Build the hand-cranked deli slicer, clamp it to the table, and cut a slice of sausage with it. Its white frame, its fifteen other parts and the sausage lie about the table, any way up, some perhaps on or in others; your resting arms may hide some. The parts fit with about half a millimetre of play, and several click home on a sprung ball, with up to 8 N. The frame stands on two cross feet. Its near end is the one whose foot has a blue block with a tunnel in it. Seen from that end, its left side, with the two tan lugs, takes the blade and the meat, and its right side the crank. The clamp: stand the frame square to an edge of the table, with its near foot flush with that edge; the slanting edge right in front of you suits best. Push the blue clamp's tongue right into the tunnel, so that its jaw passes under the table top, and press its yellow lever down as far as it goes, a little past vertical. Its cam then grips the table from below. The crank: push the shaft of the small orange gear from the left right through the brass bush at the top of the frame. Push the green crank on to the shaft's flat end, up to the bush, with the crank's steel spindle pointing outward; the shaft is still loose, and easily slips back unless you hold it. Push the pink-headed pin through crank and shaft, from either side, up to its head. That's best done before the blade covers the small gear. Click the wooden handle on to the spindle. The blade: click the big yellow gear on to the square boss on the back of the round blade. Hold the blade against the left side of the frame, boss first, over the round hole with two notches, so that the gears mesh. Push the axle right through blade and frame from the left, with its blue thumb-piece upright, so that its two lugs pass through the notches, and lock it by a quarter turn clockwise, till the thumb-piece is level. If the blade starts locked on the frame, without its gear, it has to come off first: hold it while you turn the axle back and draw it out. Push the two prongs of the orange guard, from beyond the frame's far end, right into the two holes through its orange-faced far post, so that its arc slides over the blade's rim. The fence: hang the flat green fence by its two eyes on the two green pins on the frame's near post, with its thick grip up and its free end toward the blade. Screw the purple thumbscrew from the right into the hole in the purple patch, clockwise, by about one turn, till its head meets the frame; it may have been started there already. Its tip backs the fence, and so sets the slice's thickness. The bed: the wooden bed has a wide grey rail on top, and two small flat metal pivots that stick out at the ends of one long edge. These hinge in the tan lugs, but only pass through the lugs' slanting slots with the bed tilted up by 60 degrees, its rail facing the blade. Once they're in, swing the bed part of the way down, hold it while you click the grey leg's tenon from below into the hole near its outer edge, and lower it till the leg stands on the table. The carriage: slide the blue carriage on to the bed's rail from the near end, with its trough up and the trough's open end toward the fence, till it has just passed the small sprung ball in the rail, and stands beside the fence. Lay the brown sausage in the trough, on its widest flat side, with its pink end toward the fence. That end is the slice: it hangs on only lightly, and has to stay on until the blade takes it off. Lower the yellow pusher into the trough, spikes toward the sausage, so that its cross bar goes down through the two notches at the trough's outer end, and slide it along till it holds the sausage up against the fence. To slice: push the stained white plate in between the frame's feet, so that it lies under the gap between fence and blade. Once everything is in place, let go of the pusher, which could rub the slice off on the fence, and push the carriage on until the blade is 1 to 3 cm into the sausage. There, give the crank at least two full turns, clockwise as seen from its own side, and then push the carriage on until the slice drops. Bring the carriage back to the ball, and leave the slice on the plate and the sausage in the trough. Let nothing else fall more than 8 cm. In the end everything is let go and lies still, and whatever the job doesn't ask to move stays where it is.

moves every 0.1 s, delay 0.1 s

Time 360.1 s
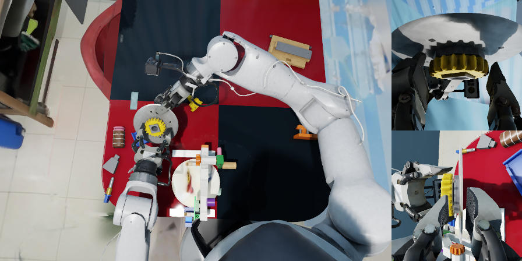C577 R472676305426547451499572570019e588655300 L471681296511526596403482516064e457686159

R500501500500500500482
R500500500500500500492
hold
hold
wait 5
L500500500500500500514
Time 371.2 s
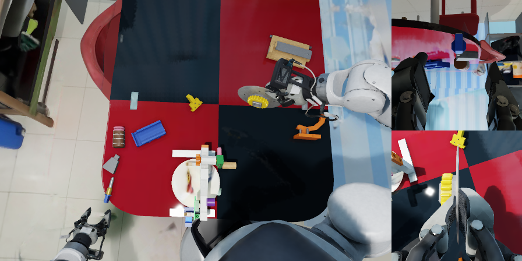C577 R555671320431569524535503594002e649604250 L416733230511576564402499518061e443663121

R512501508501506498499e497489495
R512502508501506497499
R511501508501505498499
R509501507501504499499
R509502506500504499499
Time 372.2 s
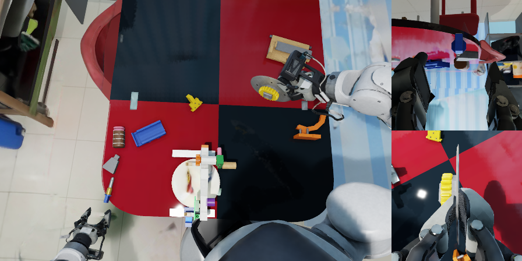C577 R563671326437570534548500588002e648598246 L416733230511576564402499518061e443663121

R504502503
R502501501
R502501501
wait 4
R500501500e499499501
R497501499500499499499e499498503
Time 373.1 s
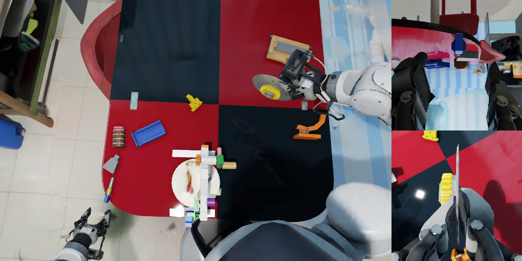C577 R564672326438570535549499587002e648598246 L416733230511576564402499518061e443663121

R492501498500497499499e498498507
R487502496499496499499e497497511
R482504493499494499499e495496515
R478505492499492499499e494496518
R474507489498491498499e493497521
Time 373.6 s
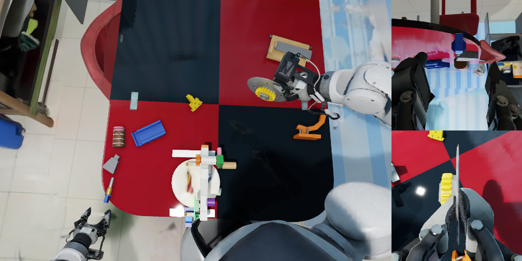C577 R558673325437572531543499590002e646596250 L416733230511576564402499518061e443663121

R471508486498490499499e491498524
R468508483497489500499e490499526
R465510479496488500499e489501528
R463511476496488501499e488504530
R462511473495488502499e488507530
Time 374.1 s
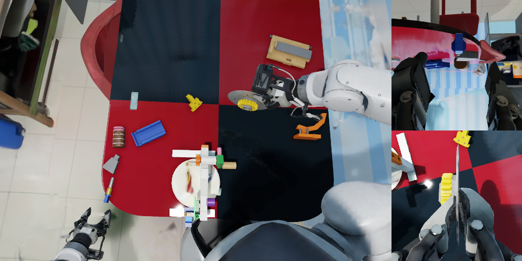C577 R541677316433573514524503597002e641597264 L416733230511576564402499518061e443663121

R460511469494487503499e487510531
R460510465493488504499e487514531
R461509463493489505499e488518529
R462506462492489507499e489522527
R463503461490490508499e490526525
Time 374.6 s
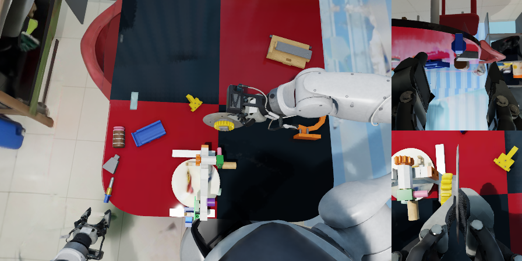C577 R522681299427568492503514599002e635604277 L416733230511576564402499518061e443663121

R466501463490492509499e492529521
R470498466490494510499e495532517
R474495470489496510499e497533512
R477492475489499511499e500534507
R482490482489501511499e504535502
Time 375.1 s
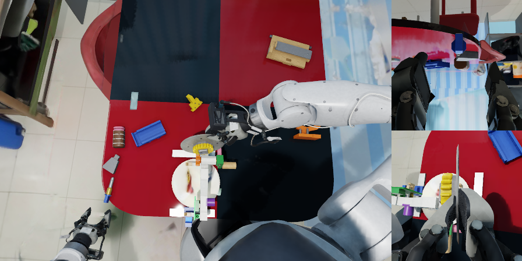C577 R507679285418552476491529595003e633618285 L416733230511576564402499518061e443663121

R487489486488502511498e507534496
R493490492488504510497e510532491
R500493501489507509498e513528486
R505494511492510508500e515524481
R511496518493512506500e517519477
